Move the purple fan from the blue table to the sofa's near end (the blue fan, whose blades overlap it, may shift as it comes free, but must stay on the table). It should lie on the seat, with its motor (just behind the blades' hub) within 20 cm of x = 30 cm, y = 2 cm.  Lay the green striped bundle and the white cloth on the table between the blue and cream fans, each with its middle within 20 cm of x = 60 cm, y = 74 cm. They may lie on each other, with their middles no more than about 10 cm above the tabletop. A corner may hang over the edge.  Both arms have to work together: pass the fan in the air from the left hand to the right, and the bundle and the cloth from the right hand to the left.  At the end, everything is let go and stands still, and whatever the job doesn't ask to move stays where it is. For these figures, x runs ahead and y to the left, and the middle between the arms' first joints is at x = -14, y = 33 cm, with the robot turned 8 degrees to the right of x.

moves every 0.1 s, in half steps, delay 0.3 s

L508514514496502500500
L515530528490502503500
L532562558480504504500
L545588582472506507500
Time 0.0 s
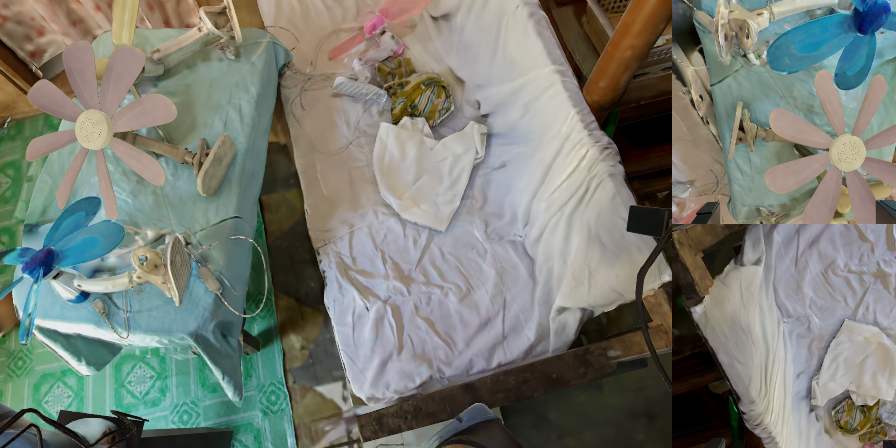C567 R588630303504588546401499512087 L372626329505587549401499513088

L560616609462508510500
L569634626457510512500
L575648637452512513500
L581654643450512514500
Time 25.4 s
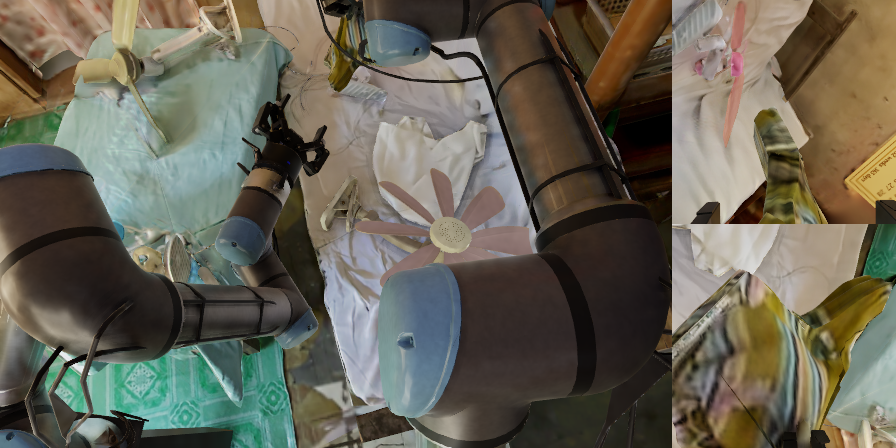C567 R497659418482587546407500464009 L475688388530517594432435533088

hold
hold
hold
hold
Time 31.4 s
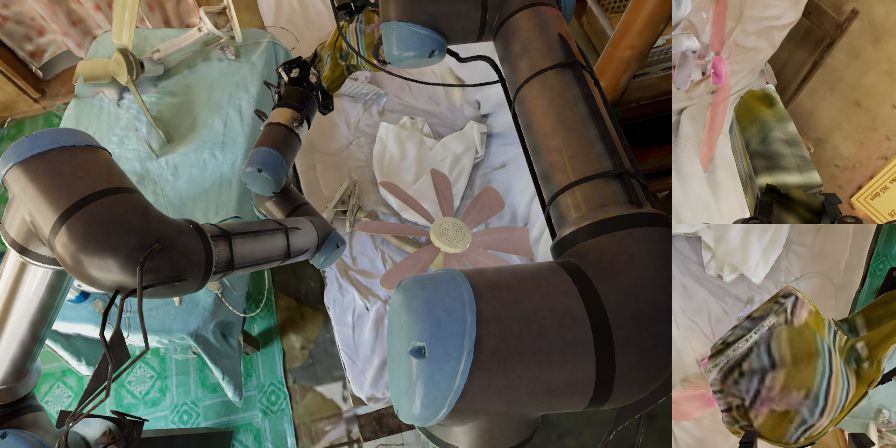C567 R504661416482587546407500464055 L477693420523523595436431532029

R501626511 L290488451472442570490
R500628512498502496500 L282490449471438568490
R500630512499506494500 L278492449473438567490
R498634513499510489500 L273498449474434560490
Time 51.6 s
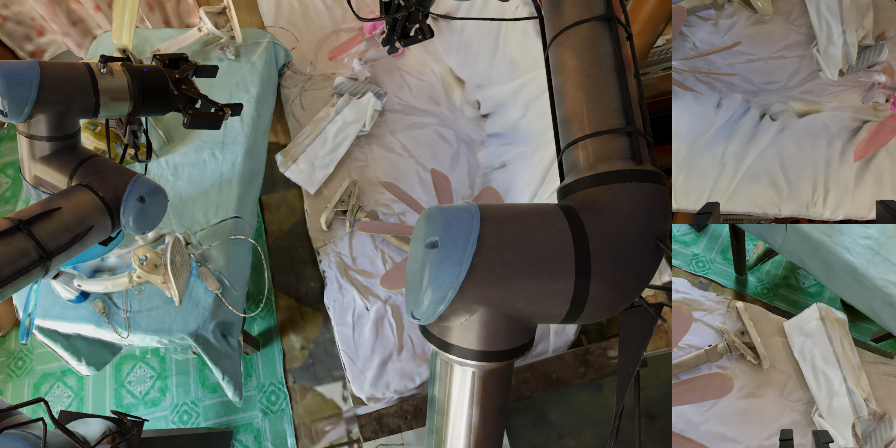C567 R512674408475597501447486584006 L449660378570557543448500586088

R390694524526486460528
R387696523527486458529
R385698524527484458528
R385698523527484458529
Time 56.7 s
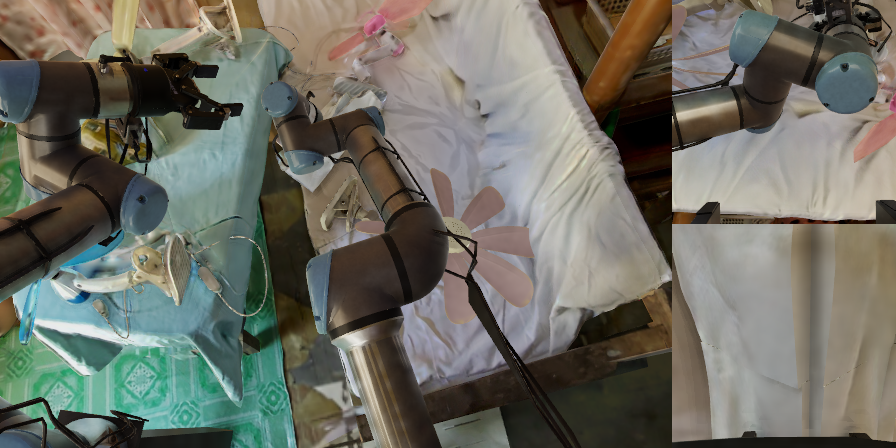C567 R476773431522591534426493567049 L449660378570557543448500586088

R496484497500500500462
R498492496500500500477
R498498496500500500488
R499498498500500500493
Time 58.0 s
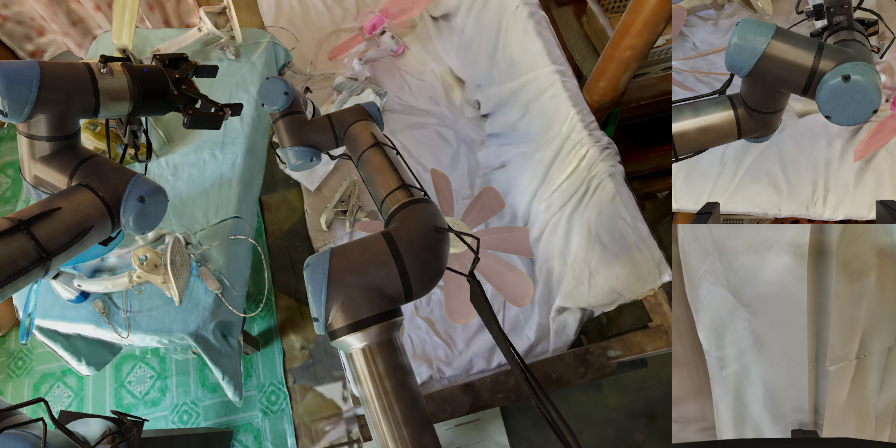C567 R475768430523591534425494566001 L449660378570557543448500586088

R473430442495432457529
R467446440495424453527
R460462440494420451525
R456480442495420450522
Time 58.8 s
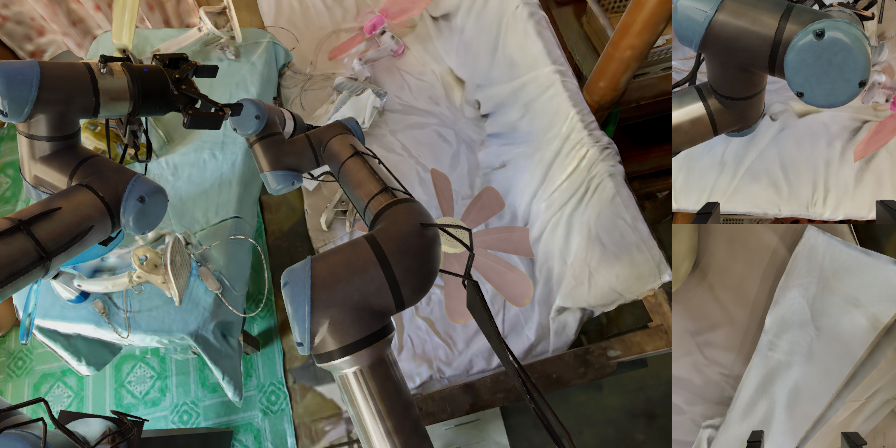C567 R467757418530583547405526516052 L449660378570557543448500586088

R448510447494418448520
R448512447494420448520
R449516448495420450519
R453540455495428455511
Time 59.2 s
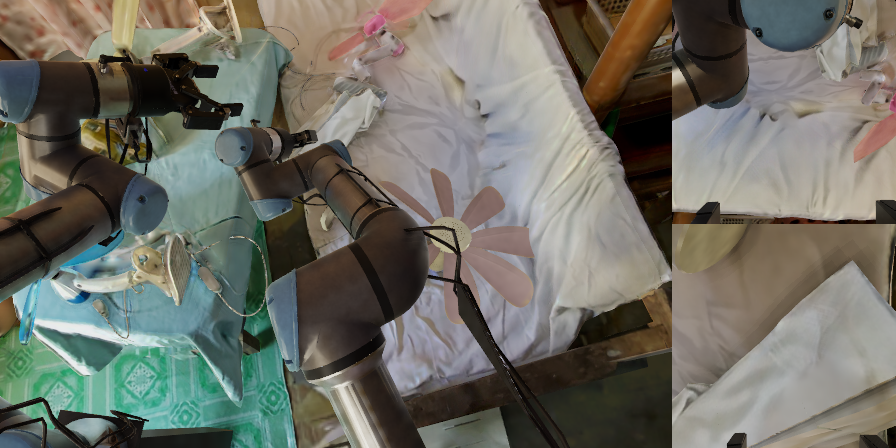C567 R461758411530578556413546483072 L449660378570557543448500586088

R456562462496436459510
R465574474498448467500
R472582479497460474500
R483562486499472482500
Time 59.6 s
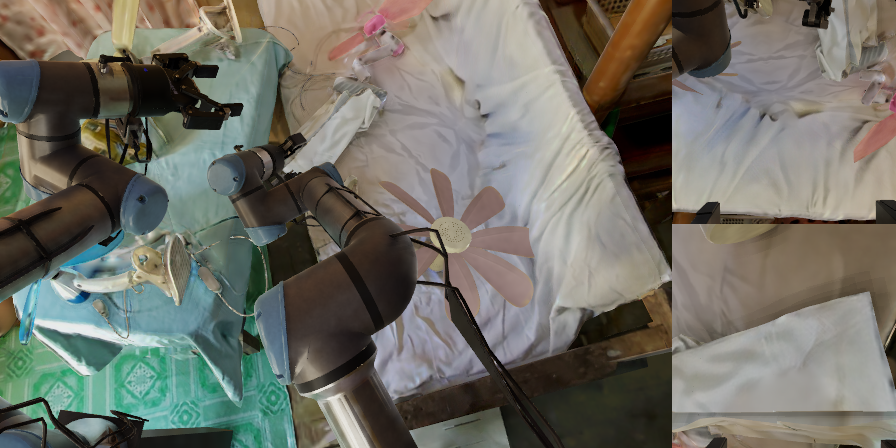C567 R456760407526573563430559460086 L449660378570557543448500586088

R489542492499484489500
R494524497499490494500
R496514497
R499510498
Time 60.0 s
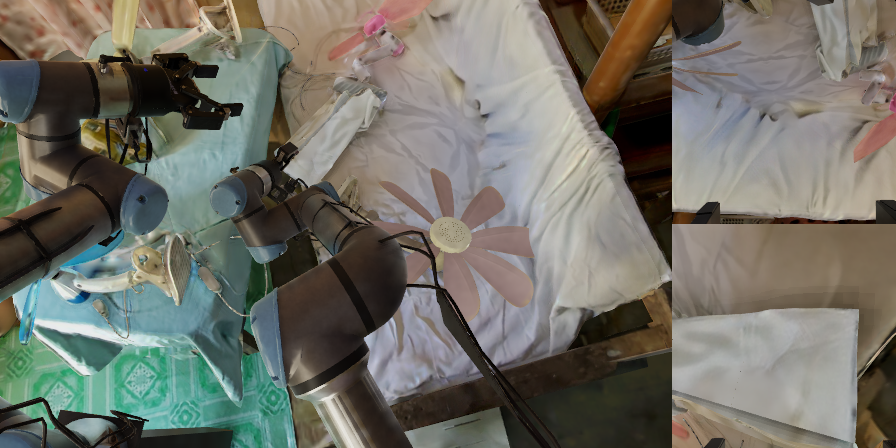C567 R452769404524571566444566449087 L449660378570557543448500586088

R499508498
R499506498
hold
hold
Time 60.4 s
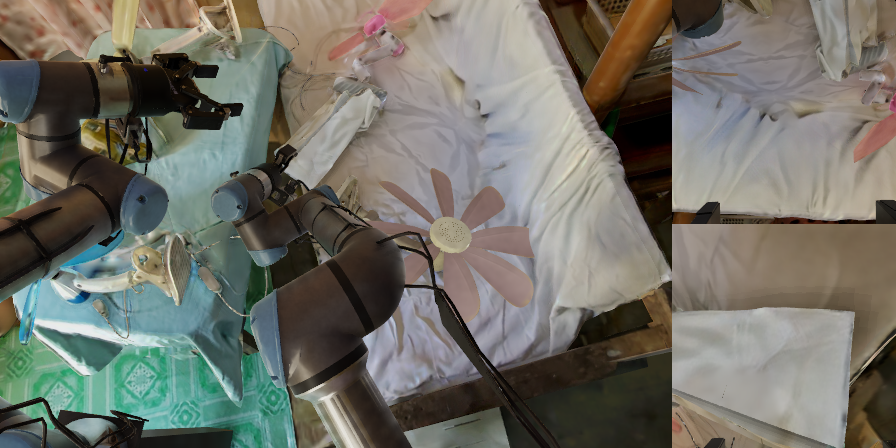C567 R452770404523571566446566448087 L449660378570557543448500586088

hold
hold
hold
R504508511
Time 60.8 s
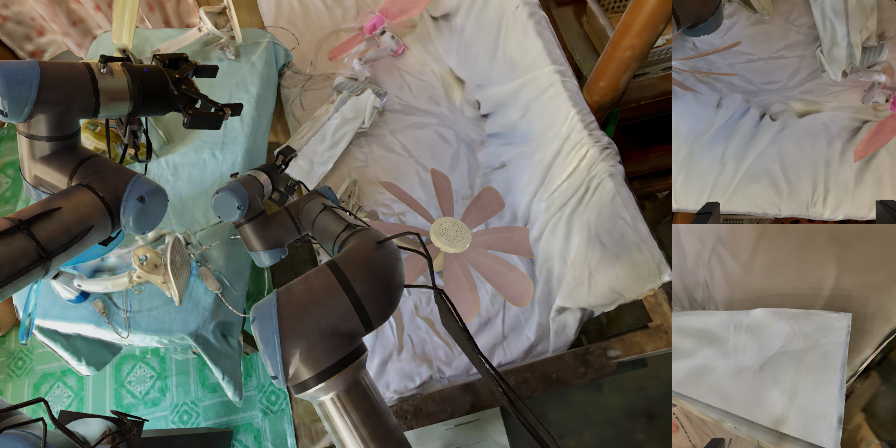C567 R452770404523571566446566448087 L449660378570557543448500586088

R510518522
R514528533
R518536540
R518538540
R517538539
R515534535
R513532532
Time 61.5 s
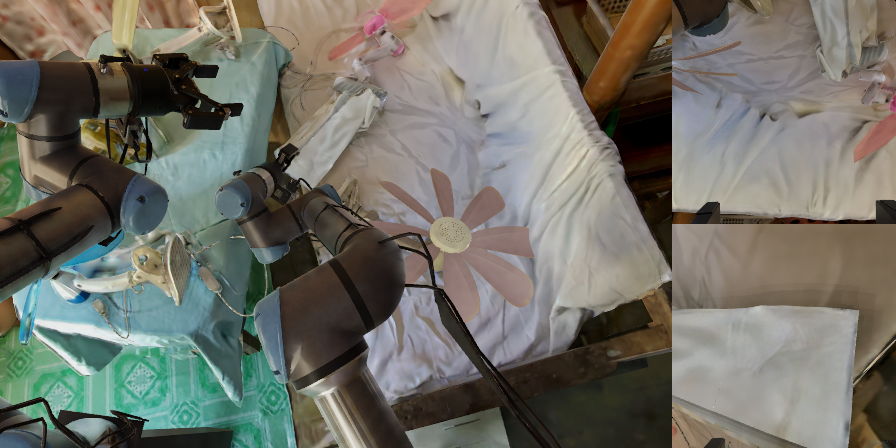C567 R453774408523571566446566448087 L449660378570557543448500586088

R510524522500500500460
R508516514500500500460
R505510509500500500460
R503506505
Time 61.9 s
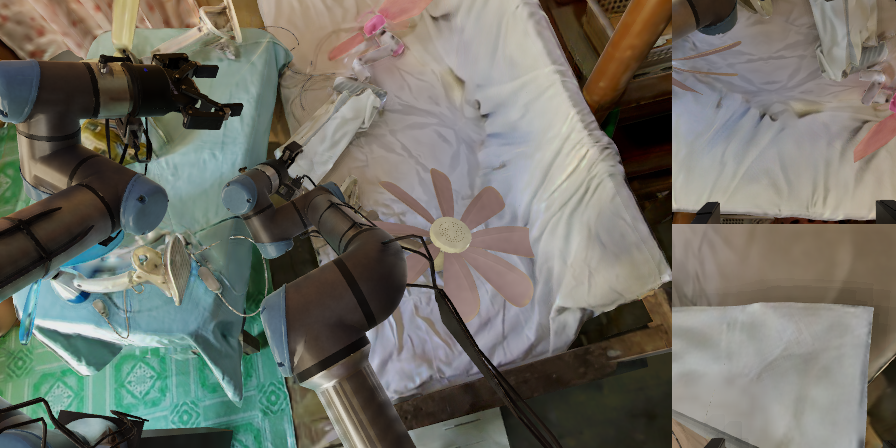C567 R455778412523571566446566448087 L449660378570557543448500586088

R503504505500500500460
R504502503500500500460
R504484500504502498460
R507466496506502494460
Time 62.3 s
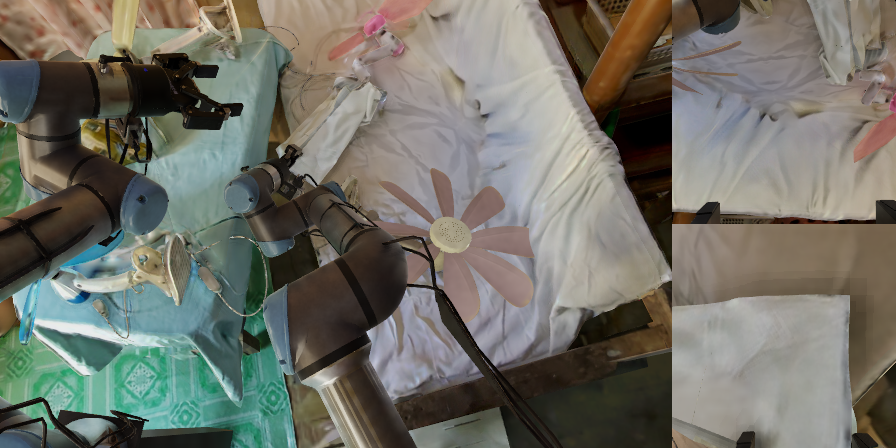C567 R455779413523571566446566448047 L449660378570557543448500586088

R509446495510504492467
R508430493513504491480
R508424493513504491480
R508426493514504492480
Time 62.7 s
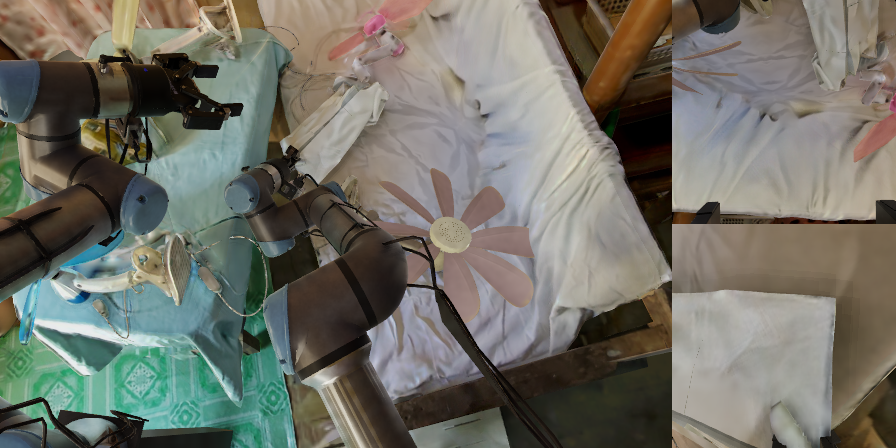C567 R456777413524570567446567449021 L449660378570557543448500586088

R506442494511504494490
R504458495507502496490
R504474498
R502484499
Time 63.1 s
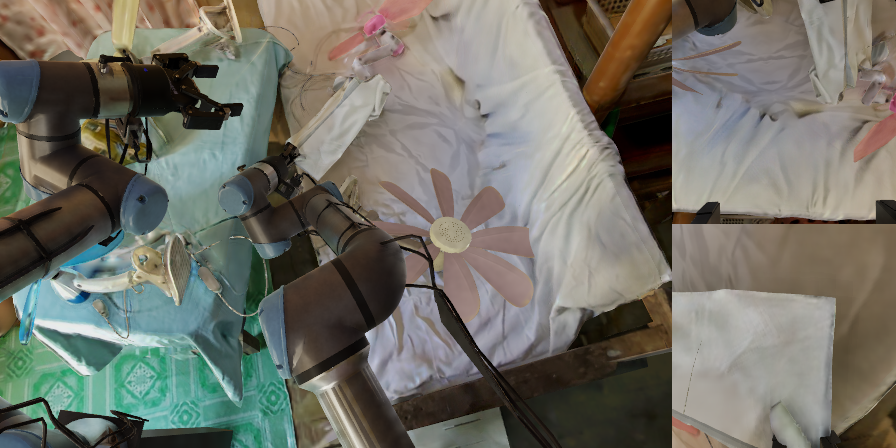C567 R457769412528566570448572453021 L449660378570557543448500586088

R500488500
R500492500
R500492500
R500496500
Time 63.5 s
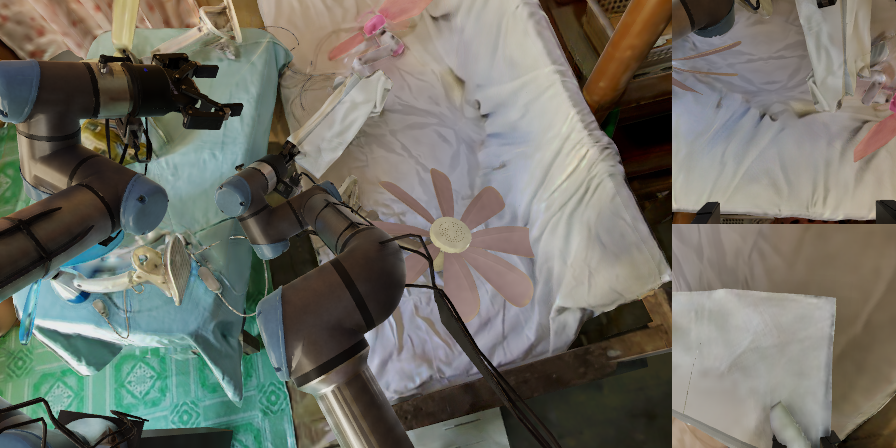C567 R457767412529564571448573455020 L449660378570557543448500586088

hold
hold
hold
hold
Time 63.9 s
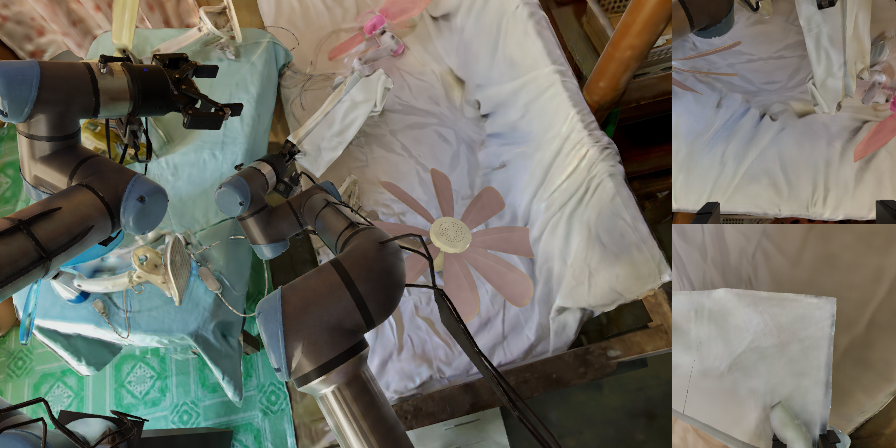C567 R457766412529564571449573455020 L449660378570557543448500586088

hold
hold
hold
hold
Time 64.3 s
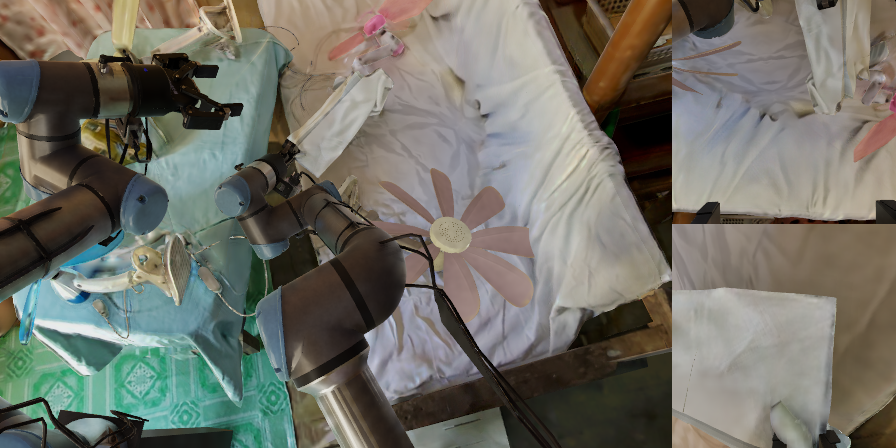C567 R457766412529564571449573455020 L449660378570557543448500586088

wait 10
R505480497499502503490 L503500501
R511460496498502505490 L504502500501498497500
R518432492497504511490 L507504501503498496500
R526408493497506515490 L510506501503496494500
R531388490495510523490 L512508500505494493500
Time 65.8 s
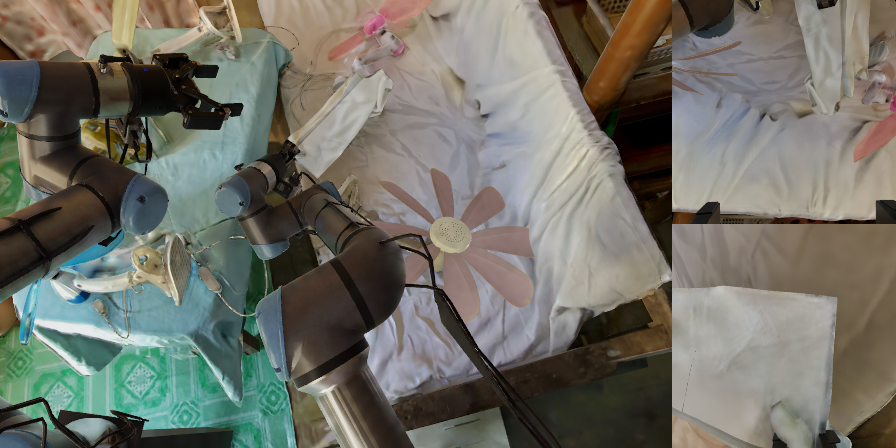C567 R457766411529565571448573455020 L449659378570557543448500586088

R535376490492512532490 L513508502507494492500
R538364490488518548490 L516510500509492491500
R541358491484524562490 L516512500508492489500
R530388493487520551490 L513510499507494492500
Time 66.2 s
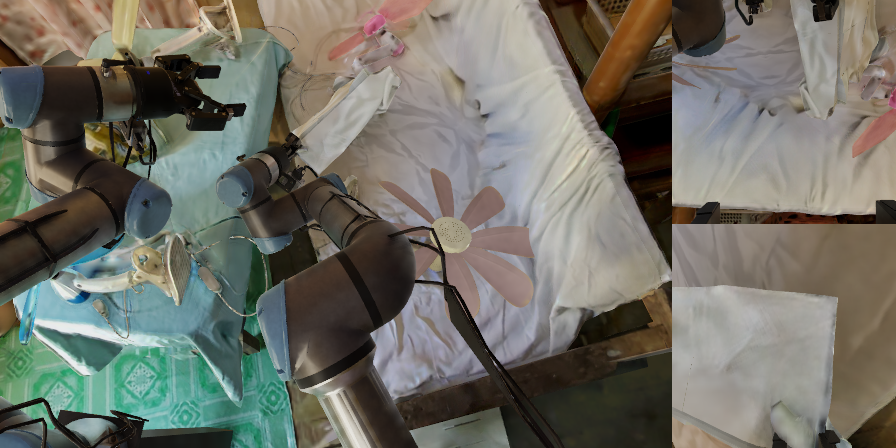C567 R460755410526568569442568455020 L450660378571554545447500585088

R522422495491516537490 L509508500503496494500
R513452495494510522490 L504504500
R507474496497504511490
R504486498
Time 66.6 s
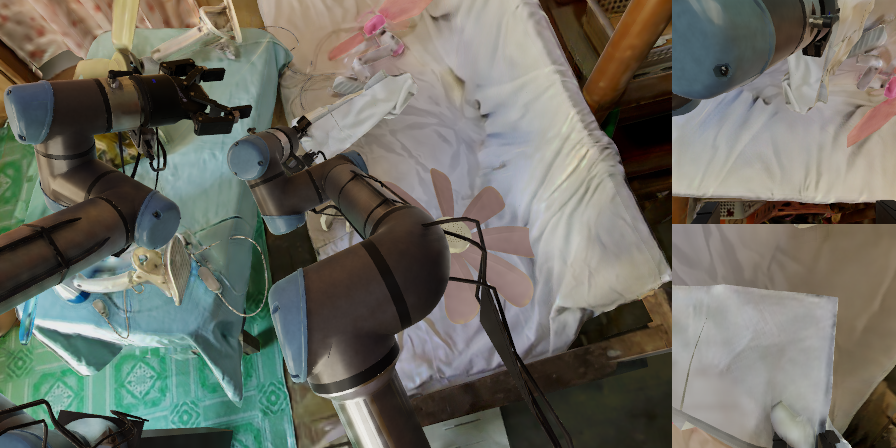C567 R465739410515577563424549458020 L452661378572550549444499583088

R502492499
R500494500
hold
hold
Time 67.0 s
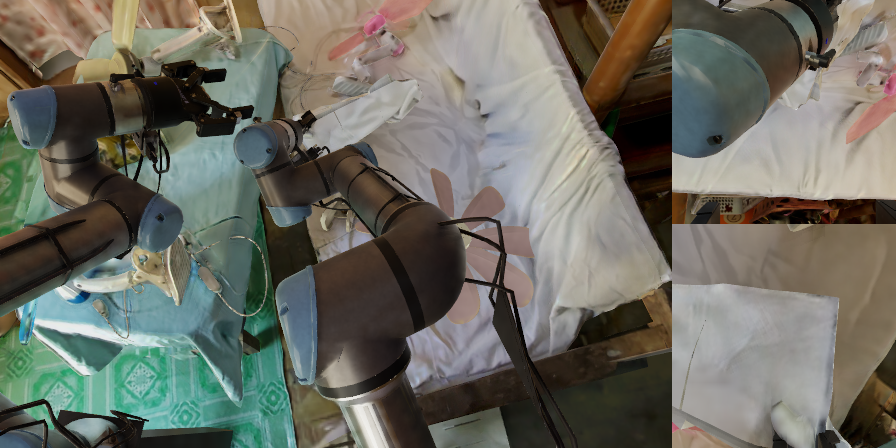C567 R465737409513578561422546458020 L452661378572549549444499583088

hold
hold
hold
hold
